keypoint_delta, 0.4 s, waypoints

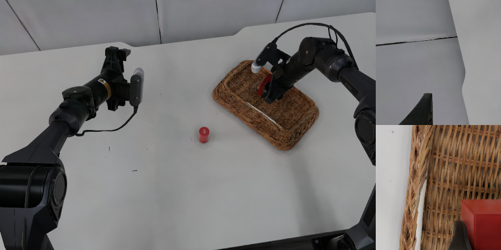R 232 817 472, -23 96 12, 56 3 83, 49. L -167 757 490, 27 59 76, -11 80 -58, 99. Camera 917, 0 92 40, 100 0 0

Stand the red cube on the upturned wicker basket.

R498506501505500504498501495 L500500500501496503500504497
